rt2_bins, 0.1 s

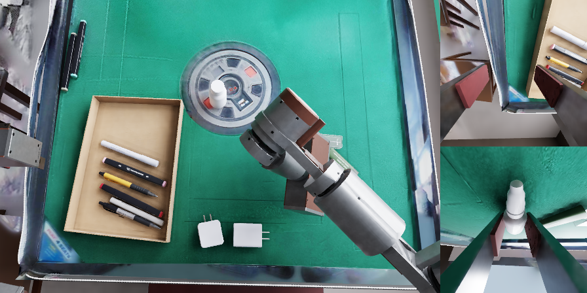R 451 -193 18, -8 -60 -80, 99 -14 0, 24. L 467 423 131, 0 0 -100, 0 -100 0, 60. Camera 350 26 763, 24 3 -97, 2 -100 -2

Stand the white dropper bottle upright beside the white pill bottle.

0 128 128 133 128 128 128 255 128 128 128 128 128 128 76
